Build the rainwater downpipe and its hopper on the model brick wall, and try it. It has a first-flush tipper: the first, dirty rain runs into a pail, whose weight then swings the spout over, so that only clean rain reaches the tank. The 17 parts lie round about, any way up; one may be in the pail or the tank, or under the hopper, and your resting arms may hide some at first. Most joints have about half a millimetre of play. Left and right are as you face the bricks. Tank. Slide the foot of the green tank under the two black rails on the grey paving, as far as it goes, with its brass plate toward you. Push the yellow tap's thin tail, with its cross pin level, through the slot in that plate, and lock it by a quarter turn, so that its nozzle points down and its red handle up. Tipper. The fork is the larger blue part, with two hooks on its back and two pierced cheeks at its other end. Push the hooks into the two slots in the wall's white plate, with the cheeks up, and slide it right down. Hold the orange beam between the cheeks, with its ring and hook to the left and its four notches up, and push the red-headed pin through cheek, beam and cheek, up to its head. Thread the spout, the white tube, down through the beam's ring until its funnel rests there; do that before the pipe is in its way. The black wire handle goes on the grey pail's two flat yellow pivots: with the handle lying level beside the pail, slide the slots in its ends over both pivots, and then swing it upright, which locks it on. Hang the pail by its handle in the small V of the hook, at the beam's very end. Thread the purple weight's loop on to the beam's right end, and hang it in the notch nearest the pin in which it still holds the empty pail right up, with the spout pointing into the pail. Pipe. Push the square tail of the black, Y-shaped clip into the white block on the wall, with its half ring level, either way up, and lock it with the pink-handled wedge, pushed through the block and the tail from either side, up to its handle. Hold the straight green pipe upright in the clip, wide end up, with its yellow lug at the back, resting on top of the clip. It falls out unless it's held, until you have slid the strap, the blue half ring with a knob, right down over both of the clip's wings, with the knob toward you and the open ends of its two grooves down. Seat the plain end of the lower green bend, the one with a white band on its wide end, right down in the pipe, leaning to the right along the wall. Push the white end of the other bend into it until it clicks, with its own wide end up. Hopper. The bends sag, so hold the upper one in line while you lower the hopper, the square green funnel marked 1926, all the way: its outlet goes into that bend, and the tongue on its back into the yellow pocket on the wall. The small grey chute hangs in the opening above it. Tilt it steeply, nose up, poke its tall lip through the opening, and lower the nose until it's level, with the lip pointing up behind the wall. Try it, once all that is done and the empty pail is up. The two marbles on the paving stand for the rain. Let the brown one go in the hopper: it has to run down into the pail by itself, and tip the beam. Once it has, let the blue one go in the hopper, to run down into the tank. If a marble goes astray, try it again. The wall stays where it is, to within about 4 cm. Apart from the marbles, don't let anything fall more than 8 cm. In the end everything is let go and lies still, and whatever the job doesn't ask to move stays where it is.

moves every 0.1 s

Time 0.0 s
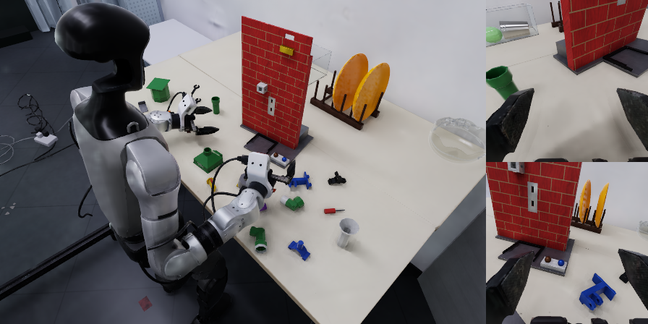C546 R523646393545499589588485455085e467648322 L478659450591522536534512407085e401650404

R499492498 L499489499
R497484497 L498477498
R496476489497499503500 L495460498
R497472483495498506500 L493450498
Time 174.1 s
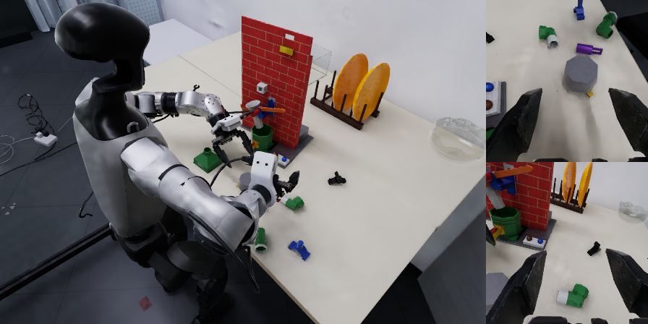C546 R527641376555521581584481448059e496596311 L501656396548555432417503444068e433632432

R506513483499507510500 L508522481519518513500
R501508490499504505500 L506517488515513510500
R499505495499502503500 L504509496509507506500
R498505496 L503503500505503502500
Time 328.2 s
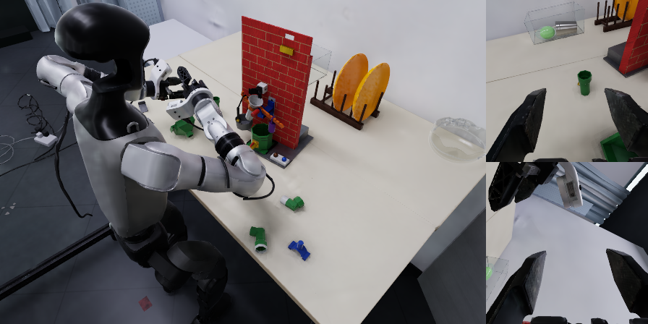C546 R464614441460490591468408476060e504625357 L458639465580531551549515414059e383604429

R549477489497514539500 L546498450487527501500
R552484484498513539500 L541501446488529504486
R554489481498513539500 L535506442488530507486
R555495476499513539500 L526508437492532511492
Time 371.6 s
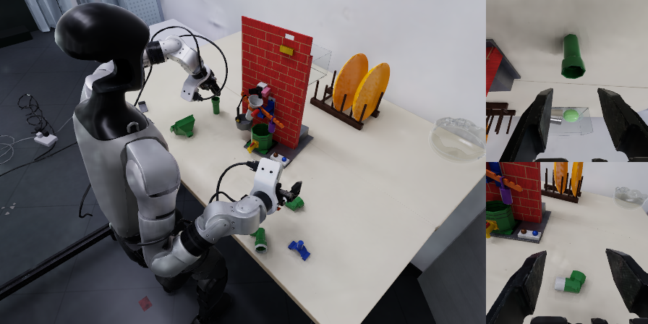C546 R528643373557525578582486445059e463649324 L475651473531586539424498564045e422607444

L503497500
L502499500
hold
hold
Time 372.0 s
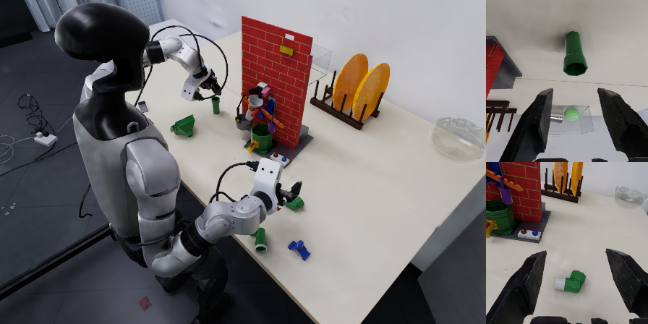C546 R528643373557525578582486445059e463649324 L476650473532586539424499565045e422606444

hold
hold
L501503501499502500500
L502505502499504500500
L501508503499505501500
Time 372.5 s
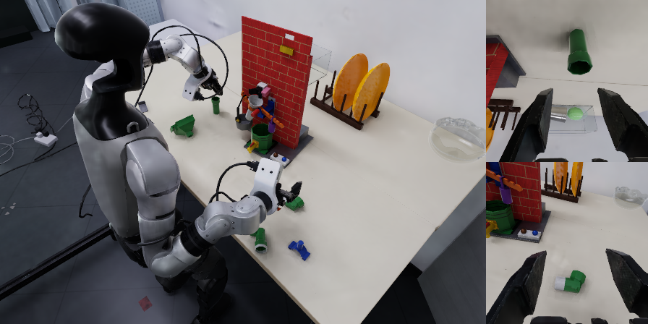C546 R528643373557525578582486445059e463649323 L477651473535586538426501567045e423606444

L499510504499506502500
L499510503499506502500
L499510504500505502500
L499510503500505502500
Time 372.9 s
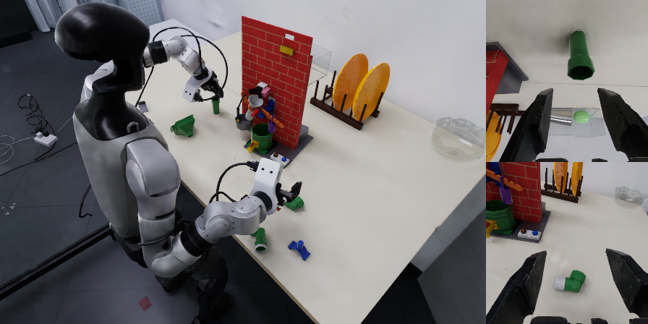C546 R528643373557525578582486445059e463649323 L478654474537586534431501572045e424607444

L499510503499505502500
L499510503499505502500
L499510503499504502500
L498509504500504502500
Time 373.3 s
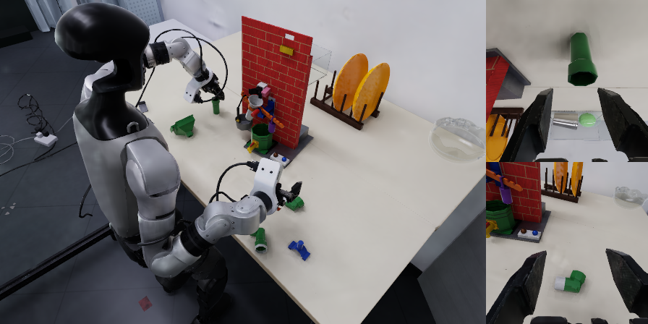C546 R528643373557525578582486445059e463649323 L479656474539587531435502576045e425607444

L498509504500504501500
L498509503500504501500
L499508503499504501500
L498506503500503502500
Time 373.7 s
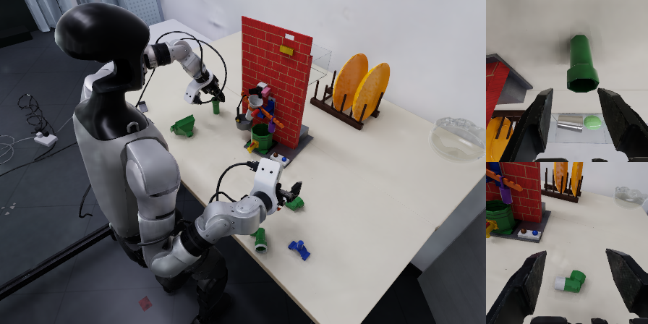C546 R528643373557525578582486445059e463649323 L479658475541587528439503579045e426607444

L497504503
L497503501500500502460
L497502500500500501460
L497502500500500501470
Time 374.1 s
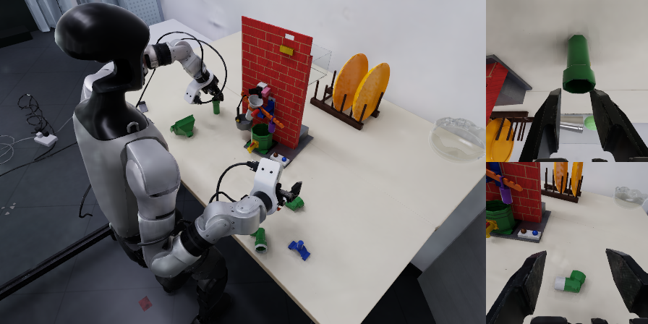C546 R528643373557525578582486445059e463649323 L479659476541587528440503580028e427607444

L497502500500500501473
L497502501500499502473
L497502501500499501473
L498502500
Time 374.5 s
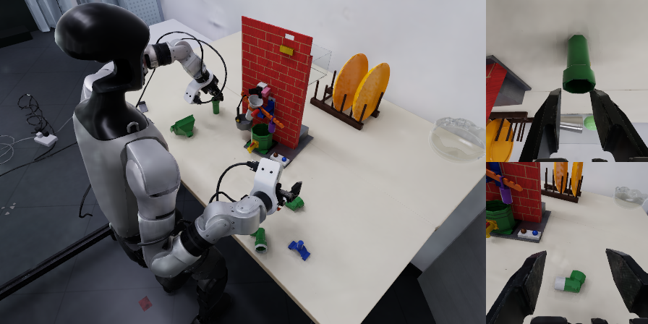C546 R528643373557525578582486445059e463649323 L479659476540587528440502580028e427607444

L499501500
L498501501
L498502500
L499493499
L499485500
L500479499
L503477499
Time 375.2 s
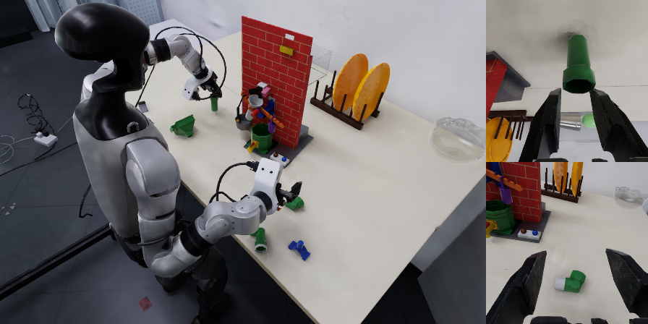C546 R528643373557525578582486445059e463649323 L478656476539588529439501579028e427605444

L502485499
L503491499
L503495500
L504495500
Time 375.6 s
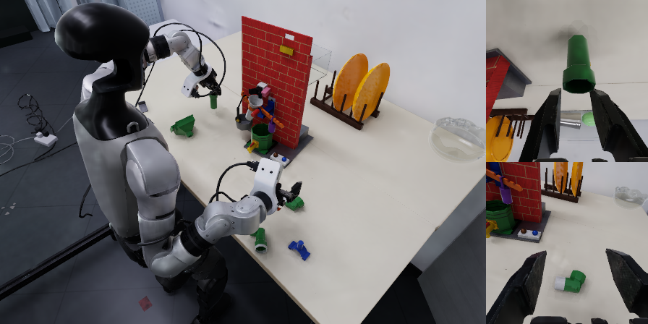C546 R528643373557525578582486445059e463649323 L477653476538588528439501579028e427603444

L504495500
L504495500
L503496500
L502497500
L501498500
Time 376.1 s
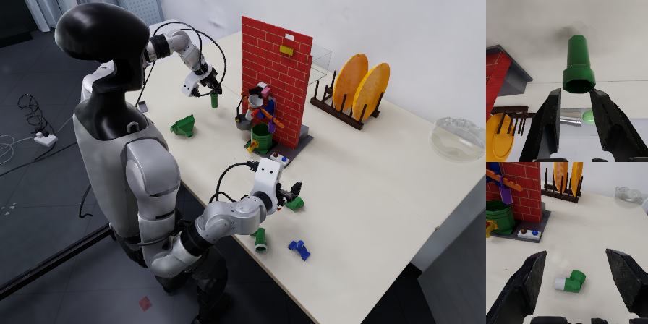C546 R528643373557525578582486445059e464649323 L478652476539587528439502579028e426603444

hold
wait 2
R505504498497498506500 L498490500502504497490
R510508495494496511500 L496480500504508495490
R515513492490493521469 L499468488502515493490
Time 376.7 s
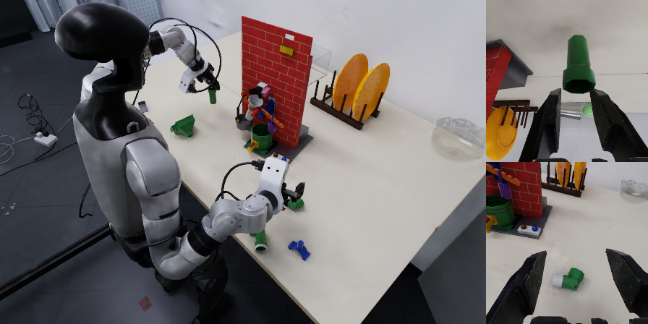C546 R530645372551534579585489449053e471646322 L477647476545585528443503582028e423601444

R516517490487491529469 L504462474499521494490
R508512496483489532482 L510461461495522497490
R497508502480488533500 L514464455493521500490
R486502500475489531500 L517468451493518502490
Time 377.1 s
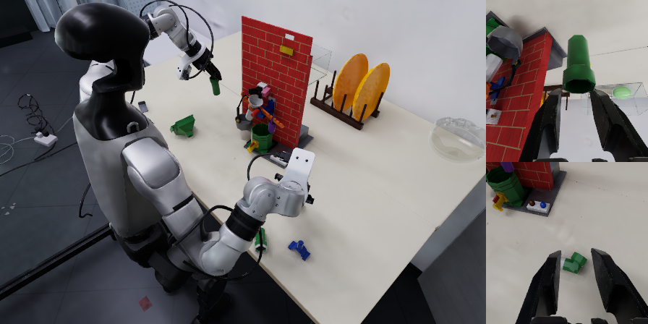C546 R534647372527561574592505462029e490635319 L480633466555582515463508592028e421594443

R482498492471491530500 L518472450494516503490
R482497485475497524500 L518475449496514504490
R486497481480501519500 L518476449499513504490
R488495477482505515500 L515481451502512504490
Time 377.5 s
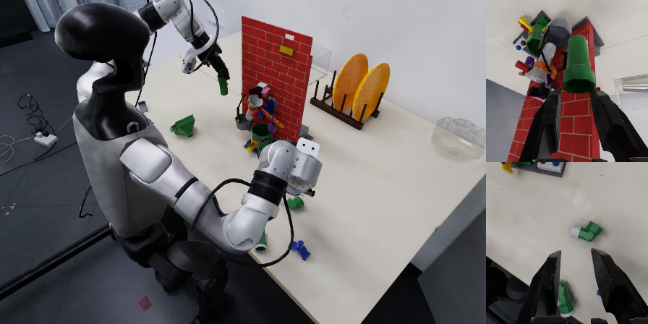C546 R528645366501587549592519465029e502614319 L489620446555584502483509598028e429587440

R493490473482508512500 L512487454504510505490
R492492473484510512500 L508493463504507505490e510481488
R491496475487511512500 L506497471503506504490e507483489
R495500476488511509500 L502503486502502504490
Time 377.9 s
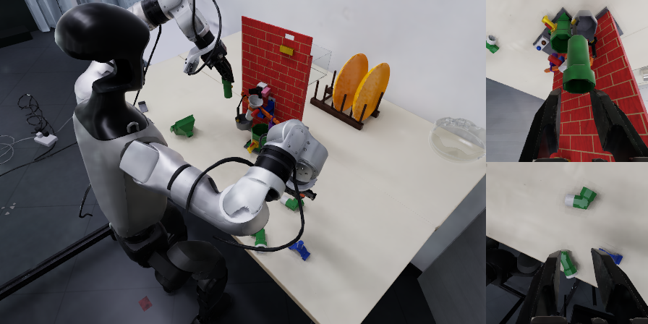C546 R526641358496595532587519454029e502598318 L492615435553585501492503600028e433580436

R497503477488511507500 L500507494500501503490
R504511474486511504500 L500505498
R509518469483512502500 L501503499
R517531467483512498500 L500503500
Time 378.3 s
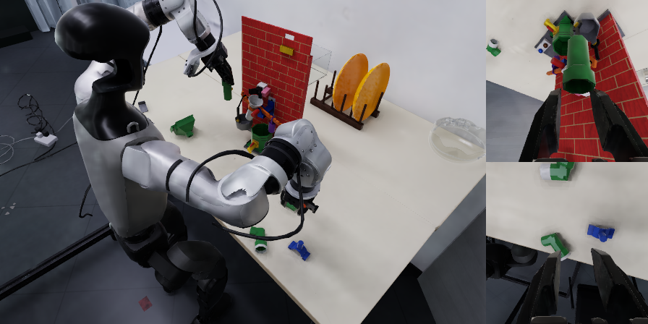C546 R527645347495599513579512440029e502593320 L492616433551586501493503600028e433580436

R522537471486511494500 L500503500
R521533479492509493500 L500503500
R521520490498506492500 L500502501e498494497
R516507499501504494500 Le498494497
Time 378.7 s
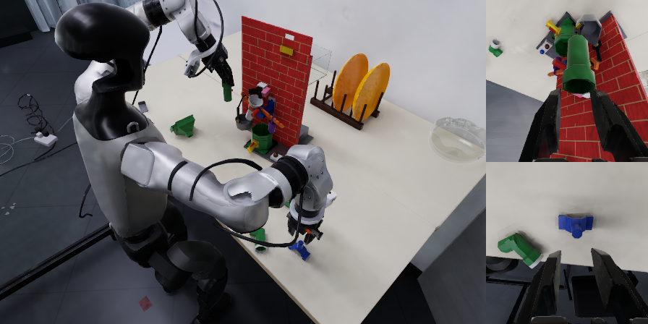C546 R531657339499600500574501433029e503597320 L492616433550586500493504600028e433580436

R511500503502502496500
R507496505502501497500
R506496504502501497500
R506495504502501497500
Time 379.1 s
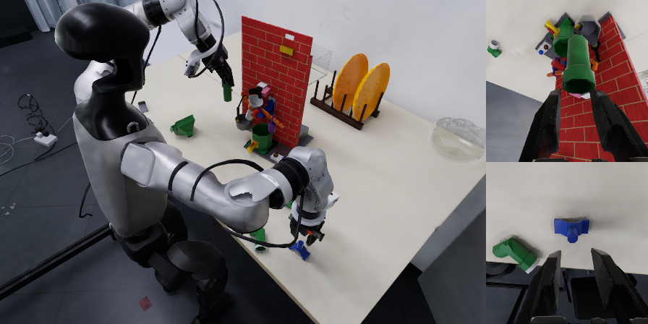C546 R533658339501600500573499432029e503597320 L492617433550587501493503600028e433579435

R505496504502501498500
R504496503
R503497502
R502498501
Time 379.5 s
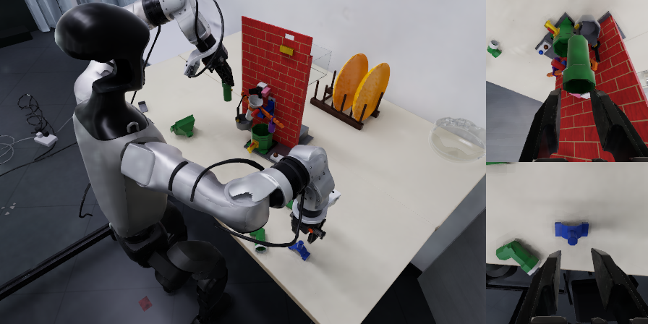C546 R534657340502600501573499431029e503597321 L492616433550586501493503600028e433579435

hold
hold
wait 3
R500507500
R500513501
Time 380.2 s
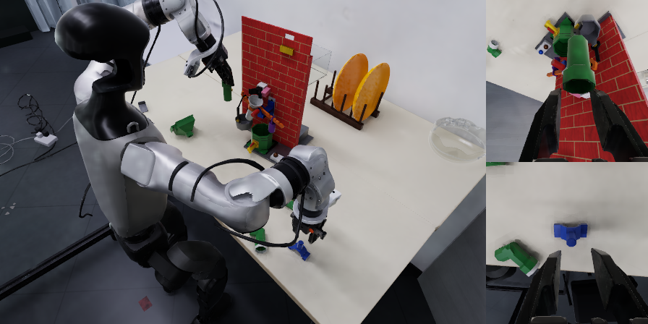C546 R534658340503600501573499431029e503598321 L492616433550586501493503600028e433578435

R500518501501500501500
R500518502
R500518501
R500518501
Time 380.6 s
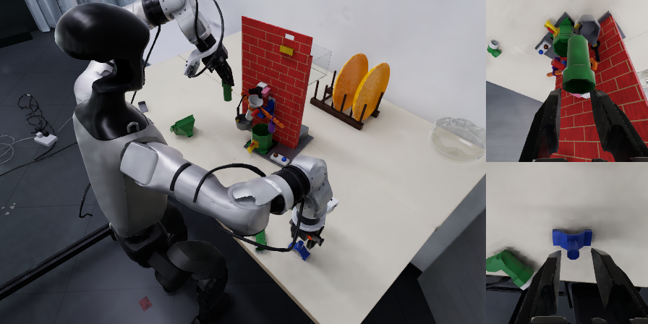C546 R534664340502600501573500432029e504600321 L492616433550586501493503600028e433578435

R500511501
R500504500
R500501499501500500471
R499501499501500500471
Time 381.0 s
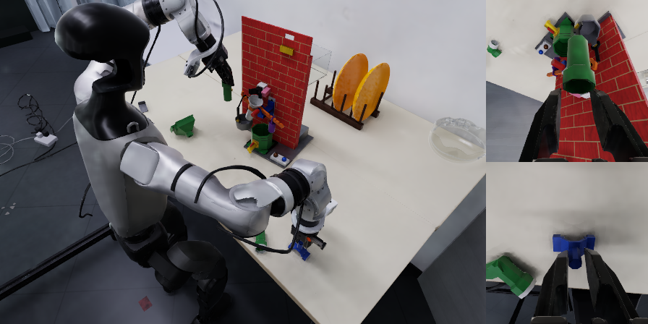C546 R534666341502600503573500432013e504602321 L492616433550586501493503600028e433578435

R499501498500500500486
R499500498500500500490
R499500498500500501490
R499500499500500501490
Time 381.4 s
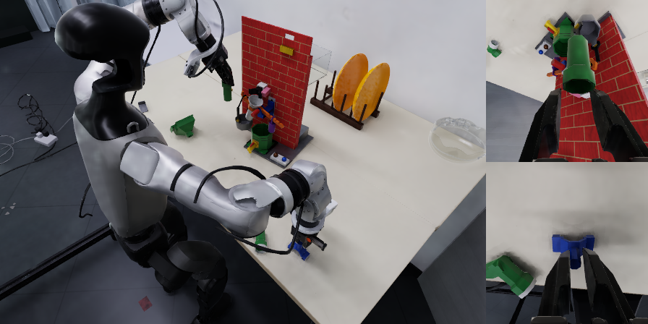C546 R534666341502600503573501432011e504602321 L492616433550586501493503600028e433578435

hold
hold
hold
hold
R500492499
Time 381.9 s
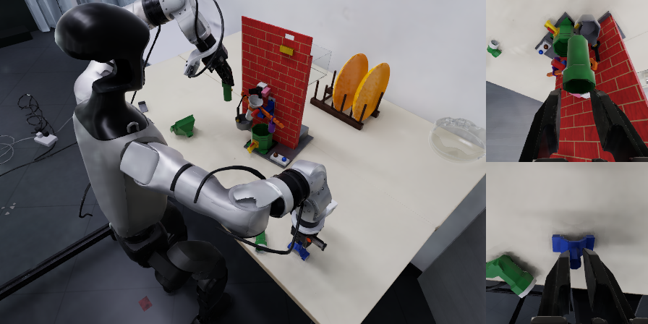C546 R534666340501600503573501432011e504601321 L492616433550586501493503600028e433578435

R500484499
R500479500
R500480501
R500487502
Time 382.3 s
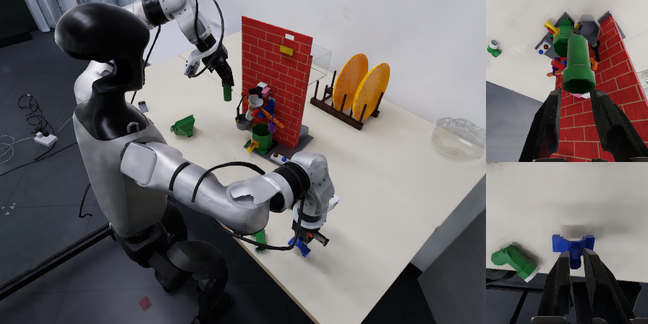C546 R534660340501600502573501431011e504599321 L492616433550586501493503600028e433578435

R501493501
R501497502
R502498502
R502498502
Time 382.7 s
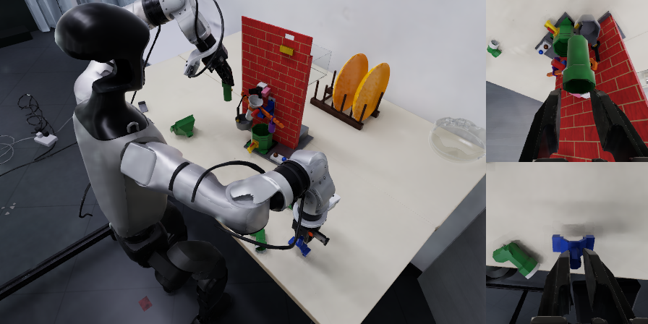C546 R534659339501600502573501431011e504598321 L492616433550586501493503600028e433578435

R502498503
R502498503
R501499502e500495501
Re500495501
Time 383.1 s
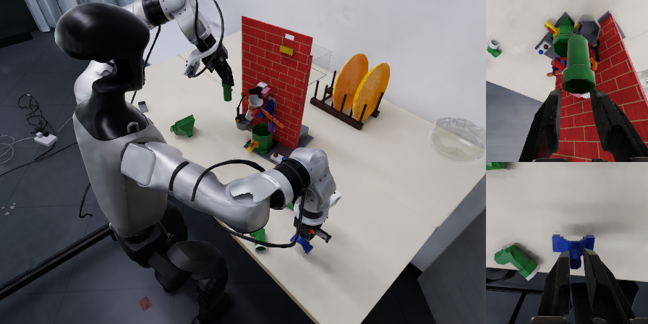C546 R535658341503600503573500432011e504598321 L492616433550586501493503600028e433578435

R497502499
R497503497
hold
hold
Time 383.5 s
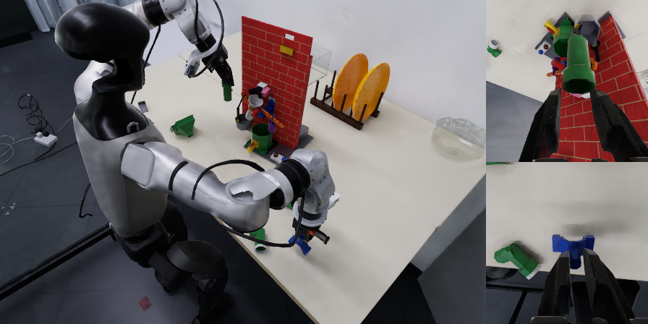C546 R534659340501600503573501432011e503597321 L492616433550586501493503600028e433578435

hold
hold
hold
R505497507501496495490 L499492498506501500490
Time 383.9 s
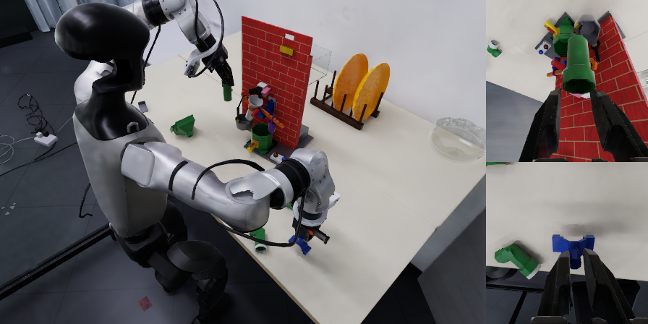C546 R534659340502600503573500432011e503597321 L492616433551586502493502600028e434578434

R510494513501491490490 L498483496511502501490
R516490527503483483490 L512485489507499502490
R520487537504477478490 L526494484499496504490
R521485547505474474490 L532502487493496501490
